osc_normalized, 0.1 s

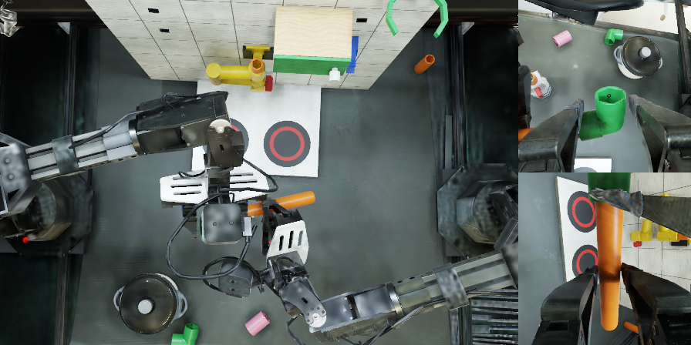R 2 -7 223, 69 35 -63, 69 -4 72, 21. L -30 81 262, -67 12 -73, -8 97 23, 46. Camera -2 0 949, 9 1 -100, 1 -100 -1

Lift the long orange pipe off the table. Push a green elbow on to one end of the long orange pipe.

[0.000, 0.000, 0.002, 0.000, 0.000, 0.000, 1.00, 0.018, -0.002, 0.019, 0.000, 0.000, 0.000, -0.34]
